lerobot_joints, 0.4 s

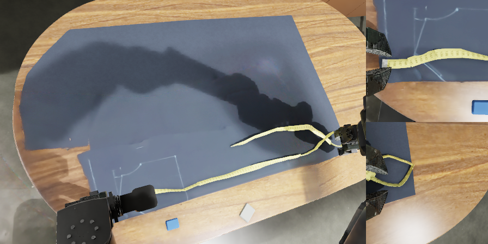R joints -73 -24 -149 -54 97 10 -2, 305 -694 23, 3 -49 -87, -100 -2 -3, 29. L joints 11 41 -54 -126 -42 67 -52, 150 146 19, 1 -15 -99, -98 -18 2, 19. Camera 146 195 848, 27 -32 -91, -10 -95 31
{"right_j1.pos": -72.7, "right_j2.pos": -23.7, "right_j3.pos": -149.4, "right_j4.pos": -54.2, "right_j5.pos": 96.7, "right_j6.pos": 9.7, "right_j7.pos": -2.4, "right_grip.pos": 30, "left_j1.pos": 10.7, "left_j2.pos": 40.5, "left_j3.pos": -53.5, "left_j4.pos": -126.0, "left_j5.pos": -42.1, "left_j6.pos": 67.5, "left_j7.pos": -52.1, "left_grip.pos": 20}

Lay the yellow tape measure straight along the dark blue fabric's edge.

{"right_j1.pos": -71.0, "right_j2.pos": -24.4, "right_j3.pos": -150.0, "right_j4.pos": -51.9, "right_j5.pos": 96.2, "right_j6.pos": 9.6, "right_j7.pos": -3.3, "right_grip.pos": 30, "left_j1.pos": 10.7, "left_j2.pos": 40.5, "left_j3.pos": -53.5, "left_j4.pos": -126.0, "left_j5.pos": -42.1, "left_j6.pos": 67.5, "left_j7.pos": -52.1, "left_grip.pos": 21}
